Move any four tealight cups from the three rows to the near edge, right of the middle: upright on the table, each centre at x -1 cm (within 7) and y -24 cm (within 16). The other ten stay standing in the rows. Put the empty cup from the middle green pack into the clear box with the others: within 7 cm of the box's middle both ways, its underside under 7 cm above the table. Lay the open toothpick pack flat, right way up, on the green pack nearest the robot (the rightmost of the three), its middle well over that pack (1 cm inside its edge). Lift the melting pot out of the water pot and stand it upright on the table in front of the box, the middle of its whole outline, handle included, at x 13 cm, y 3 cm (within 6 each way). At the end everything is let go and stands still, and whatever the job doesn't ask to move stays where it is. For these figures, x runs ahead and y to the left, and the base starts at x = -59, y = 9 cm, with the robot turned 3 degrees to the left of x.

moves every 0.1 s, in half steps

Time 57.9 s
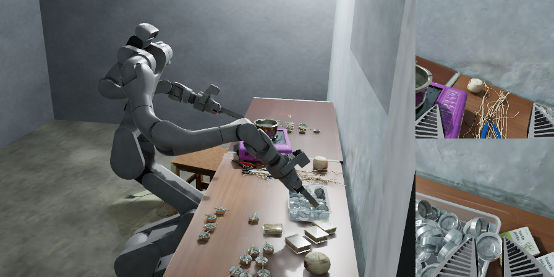C519 R599691611564575514520501402035e464629603 L543652749592535482494468405118e378613766 E500533

R518498572500488498500
R514496548500492498500
R513498542502494500500
R513500542500494500500
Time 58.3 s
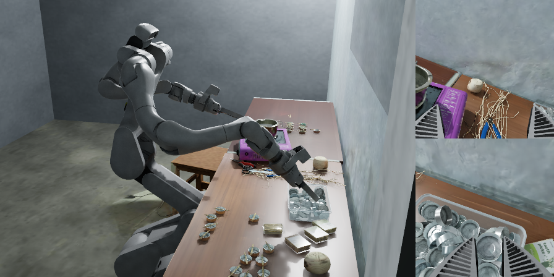C519 R602691623564575519527501404035e468630607 L543652749592535482494468405118e378613766 E500533

R510502541
R509502533500496500500
R505502525
R506500519500496500500
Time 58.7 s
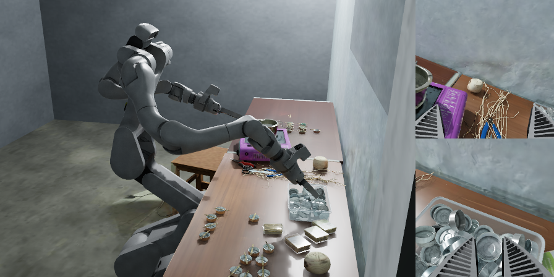C519 R604691630563575520529501404035e470630609 L543652749592535482494468405118e378613766 E500533

R505502515
R504504509
R504506507
R501510506
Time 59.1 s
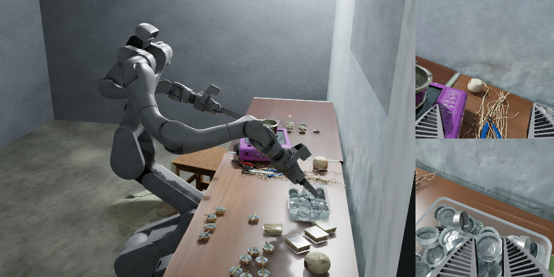C519 R604692632563575521530502405035e470630610 L543652749592535482494468405118e378613766 E500533

R501512506
R501514504
R500510502
R498506500500500500518
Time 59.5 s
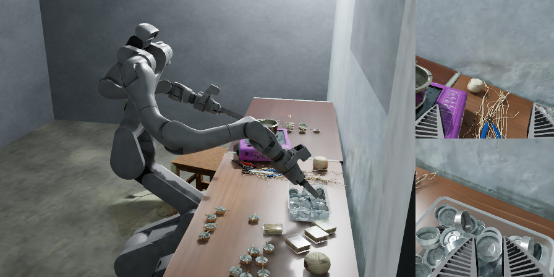C519 R605693632563575521530502405038e470631611 L543652749592535482494468405118e378613766 E500533

R500506498500500500518
R500506498500500500511
R498504500
hold
